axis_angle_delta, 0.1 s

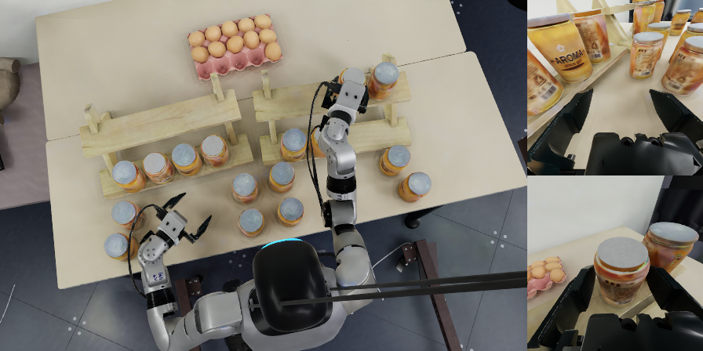R 458 -238 192, 84 -46 -29, -49 -87 -3, 64. L 257 176 57, 63 -72 -29, -77 -63 -10, 82. Camera 12 48 1270, 24 -4 -97, -17 -99 0

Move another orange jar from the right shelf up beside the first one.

right position: 0.1 0.5 -0.1; rotation: -0.97 -0.02 0.25 2.1; gripper: 7.6
left position: 0.0 0.0 0.0
